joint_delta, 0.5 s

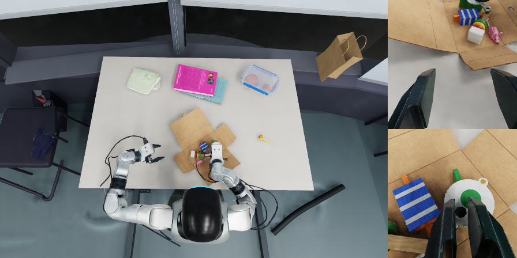R joints -23 -23 27 -26 61 47 -60, 316 -83 49, 81 2 -58, 3 -100 0, 10. L joints -15 77 -10 3 -49 7 -65, 275 183 117, 31 -80 -51, -93 -37 1, 53. Camera 57 32 1079, 33 -1 -94, 2 -100 1

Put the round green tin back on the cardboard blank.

R507504508502488493501490 L500500500500500500500501
